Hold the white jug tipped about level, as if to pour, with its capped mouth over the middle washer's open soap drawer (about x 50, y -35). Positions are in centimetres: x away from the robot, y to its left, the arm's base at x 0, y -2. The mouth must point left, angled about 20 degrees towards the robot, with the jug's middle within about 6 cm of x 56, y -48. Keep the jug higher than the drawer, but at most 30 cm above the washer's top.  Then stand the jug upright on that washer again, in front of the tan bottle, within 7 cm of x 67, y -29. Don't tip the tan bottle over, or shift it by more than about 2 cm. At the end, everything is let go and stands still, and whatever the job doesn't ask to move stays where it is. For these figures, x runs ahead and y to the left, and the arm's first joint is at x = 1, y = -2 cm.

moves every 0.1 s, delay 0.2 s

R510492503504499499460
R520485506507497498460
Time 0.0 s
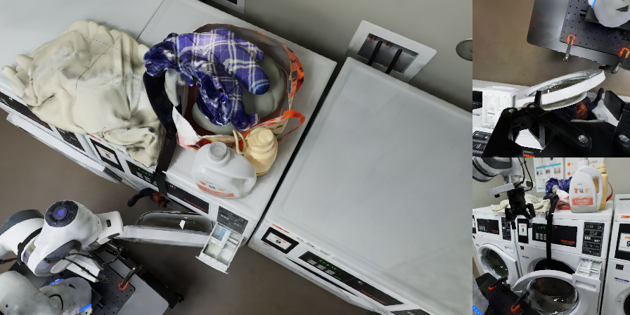C574 R404792258504598479409513540087e321712183

R539471511513495496460
R553460514518493495461
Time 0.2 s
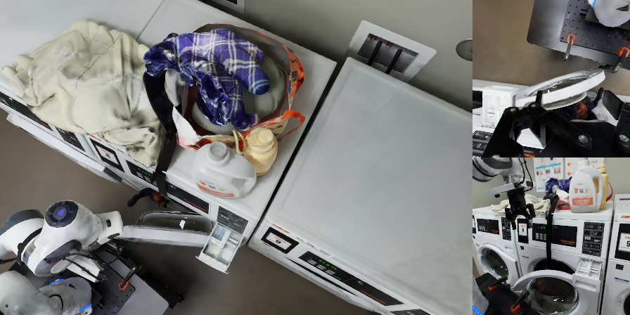C574 R405791258505598480409513540080e321712183

R563453516521491494471
R567451516521491494480
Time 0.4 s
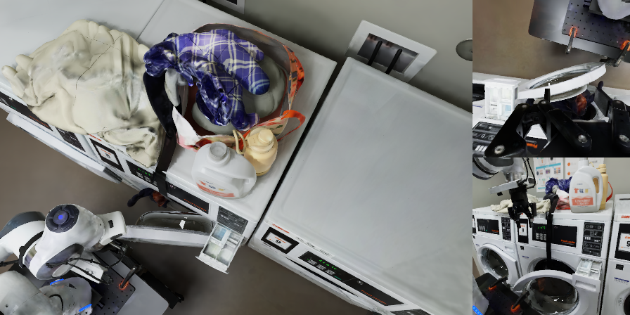C574 R411787261507599489408511538056e322712182

R569453518521490493489
R568455521521490494500
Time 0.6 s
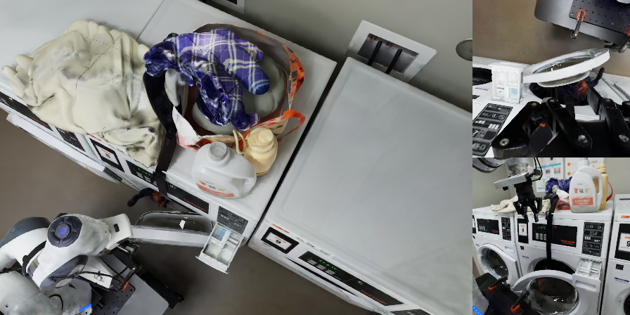C574 R421780263511599501407510536038e324712181

R560461522519491495500
R553466521517492496500
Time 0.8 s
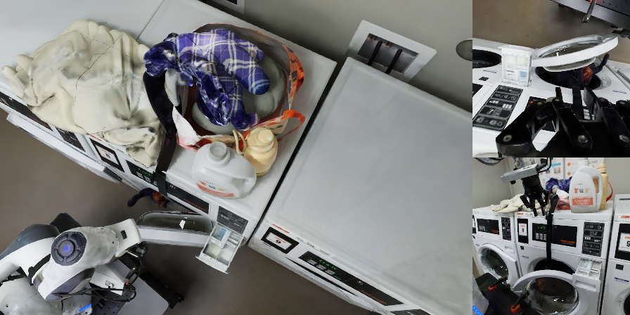C574 R431773265515598513406510533036e326712180

R549470520515492496500
R536477516511493497500
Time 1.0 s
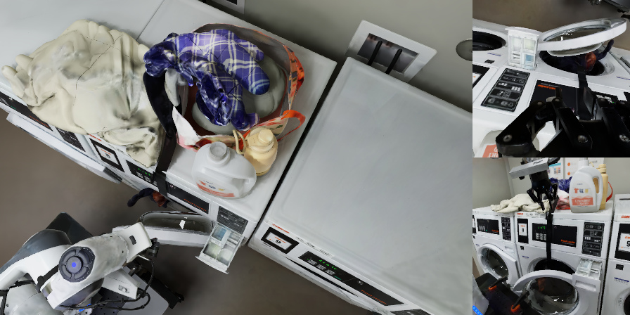C574 R437769266517596520406510531036e329711180

R536478515511494497500
R538476516513493497500
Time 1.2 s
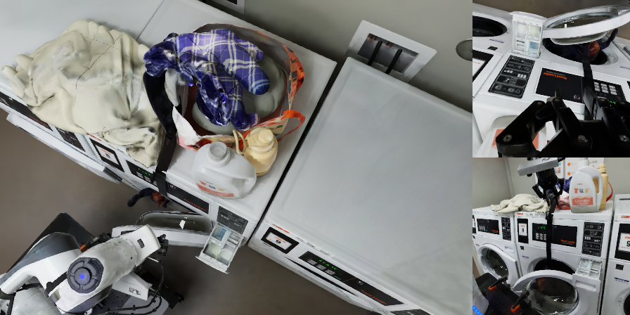C574 R445764269518594529405510529036e333710181

R543474517514493496500
R536478513511494497500
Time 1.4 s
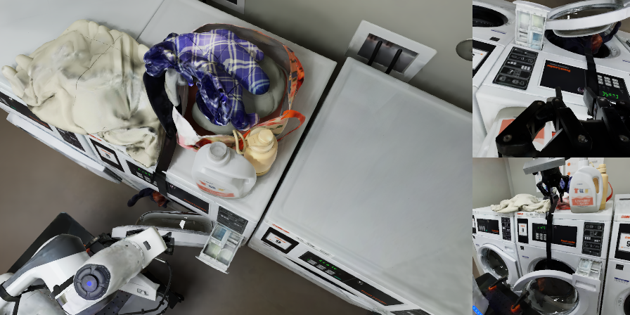C574 R449762271519592535404509527036e336709181

R537479514511494497500
R540477515512494496500
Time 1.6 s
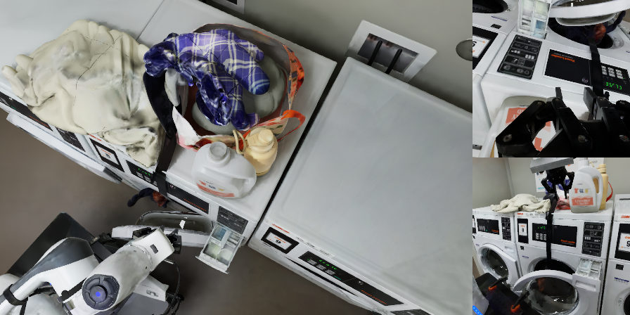C574 R455759272519589542404509525036e339709181

R545475517514493495500
R537479513511494496500
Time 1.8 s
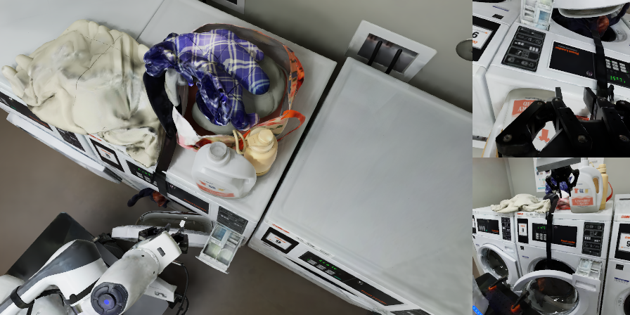C574 R459756274519586547403509523036e343709181

R539479513511494496500
R541478515512494495500
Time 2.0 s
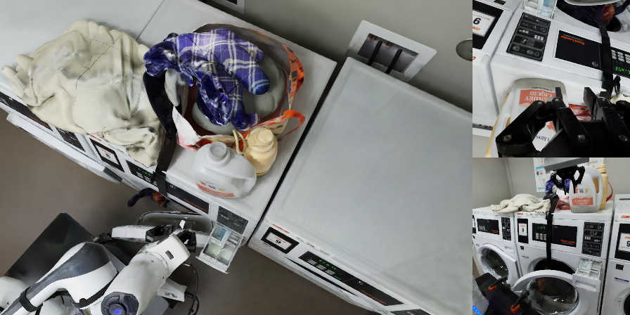C574 R463754275519583552403509522036e345708182

R546475516514494495500
R538480513511495495500
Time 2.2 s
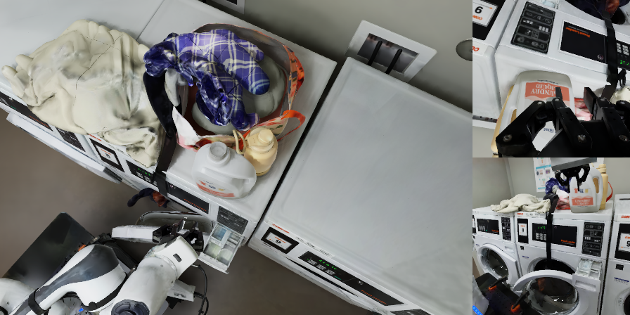C574 R469751277519579559402509520036e350708182

R540480513511495495500
R542478514512494494500
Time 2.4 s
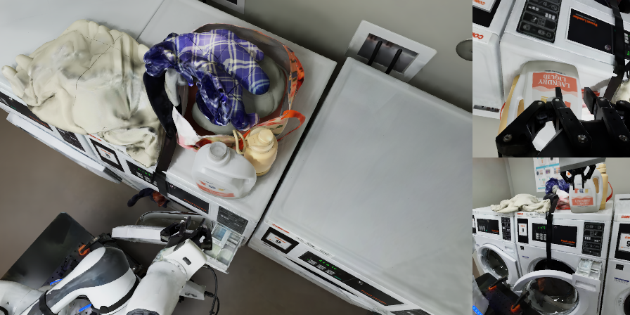C574 R475748278519574565402509518036e354708183

R547476515514493494500
R539480512511495495500
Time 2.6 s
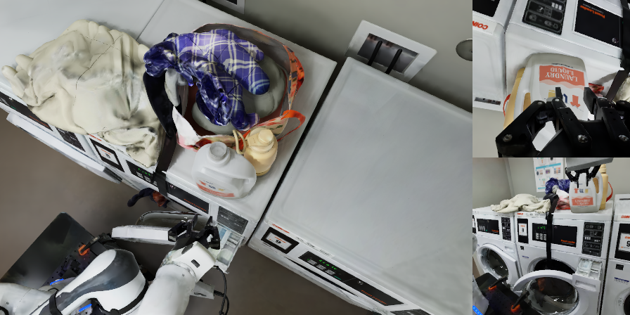C574 R479746280519570569402510516036e359709184

R540480512511495494500
R539479512512495494500
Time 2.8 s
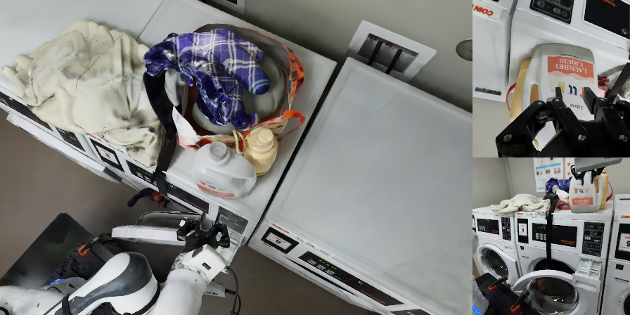C574 R485744281518564574402510514036e364709184

R539479512512495494500
R535481511511496494500
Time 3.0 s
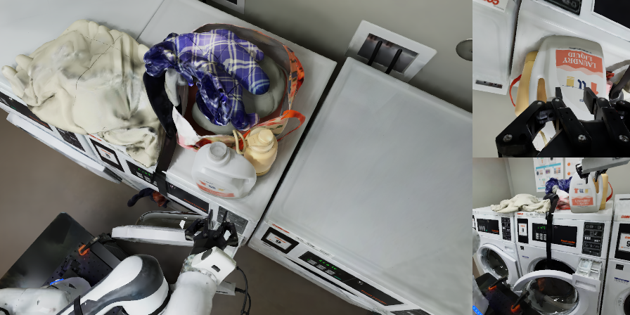C574 R490742283517560578401511513036e368710185

R528482510509496495500
R522483509508496496500
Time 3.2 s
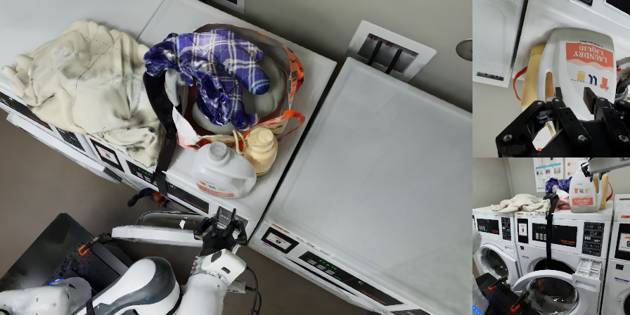C574 R495741284517556581402513512036e373711186

R519484507508496496500
R517486506508496497500
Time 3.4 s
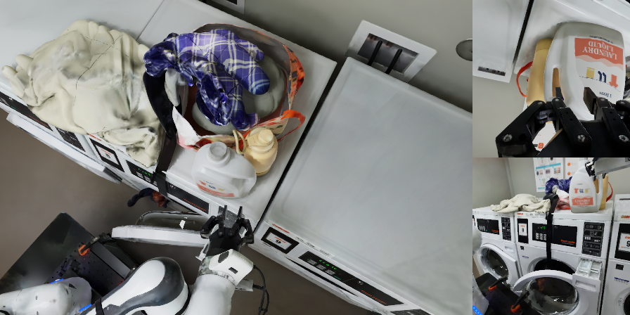C574 R499740285517554583402514511036e376713186

R515487505507497497500
R513488504507497497500
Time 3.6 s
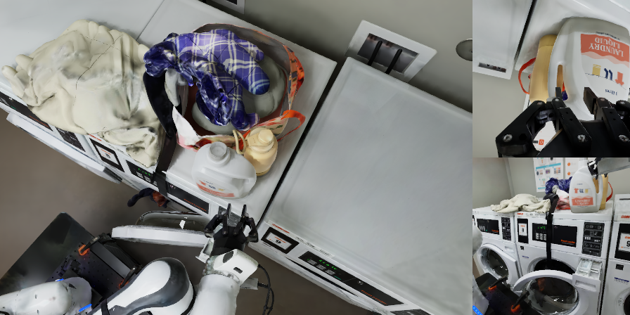C574 R501739286517552584402514511036e379714186

R512488504507497497500
R513488504507497497500
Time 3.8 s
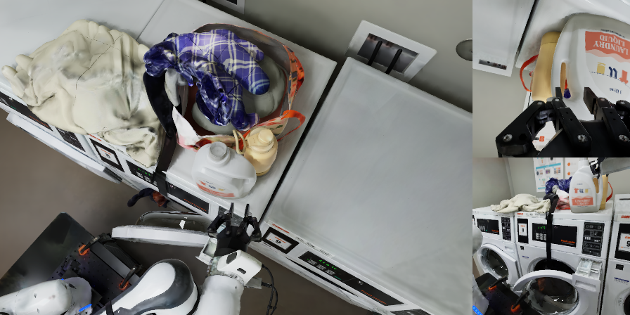C574 R502738286516550585402515510036e381715186

R512489504506497497500
R509490504505497498500
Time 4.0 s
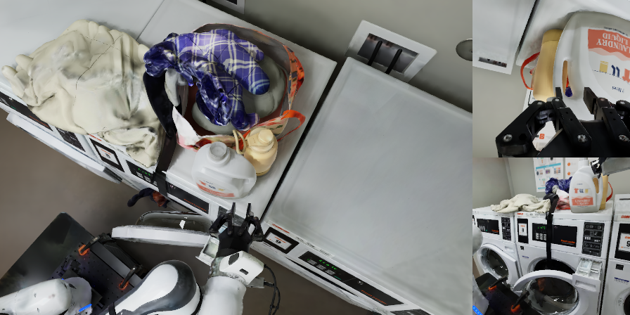C574 R503738286516549586402515510036e382716185

R507492503504498498500
R505492502503498498500
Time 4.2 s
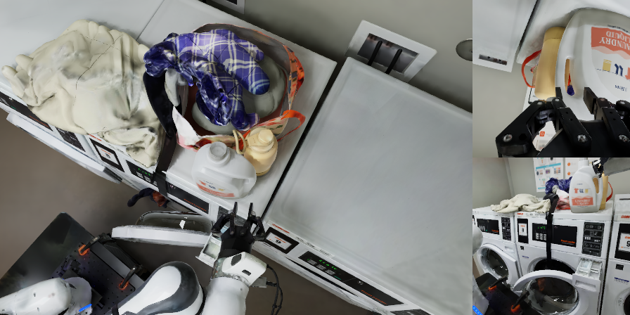C574 R504737287516547587402515510036e383717185

R504493502503498498500
R504493502502498498500
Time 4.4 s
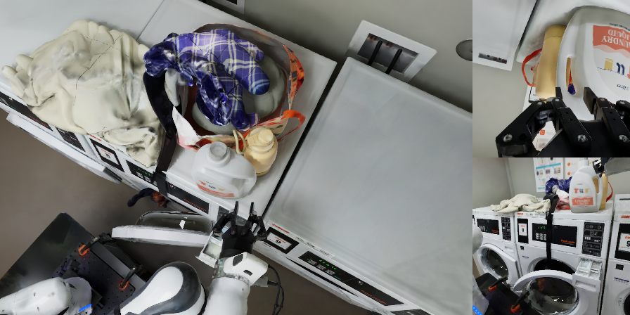C574 R505737287516546587402515510036e384717185

R503494502502499498500
R502496501
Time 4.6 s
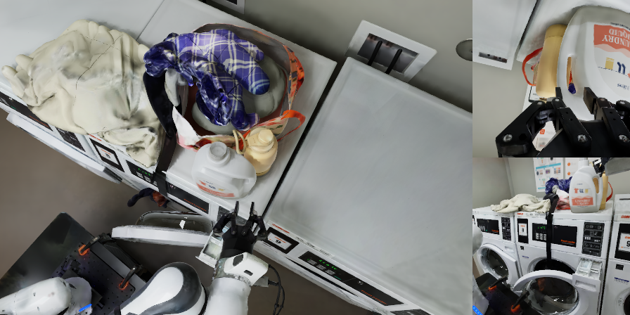C574 R505736287516546588402516509036e384717185

hold
hold
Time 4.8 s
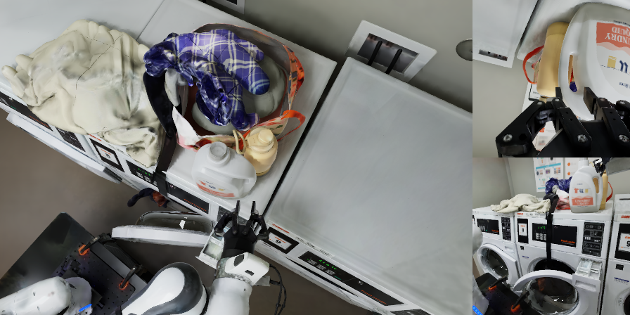C574 R506735287516545588402517509036e385718185

hold
hold
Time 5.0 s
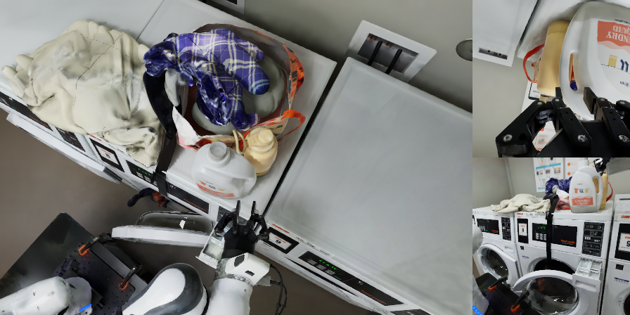C574 R506735287516544588402517509036e385718185

hold
R503504509500499501500
R506508518499497501500
R509513529499496502500
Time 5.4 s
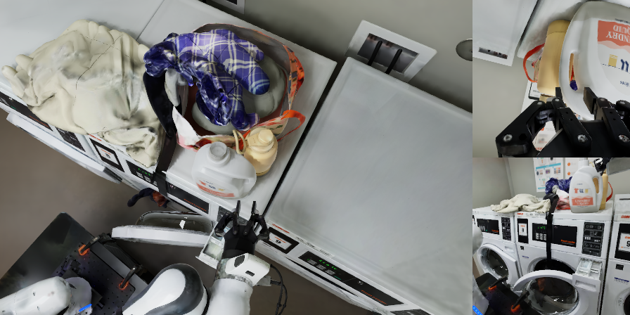C574 R506735288515544588402517509036e385718185

R510515535499495503500
R508512527499496502500
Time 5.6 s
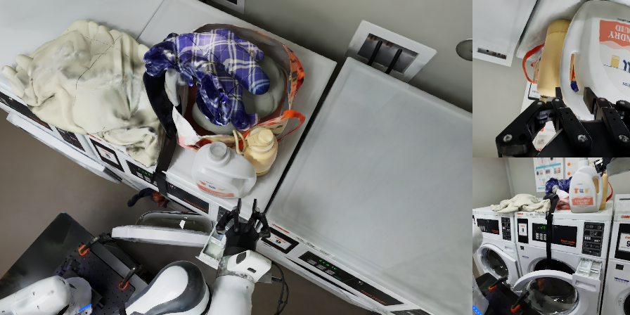C574 R507737291514544589402516507036e388719187

R507511523498497502500
R506510517498498502500
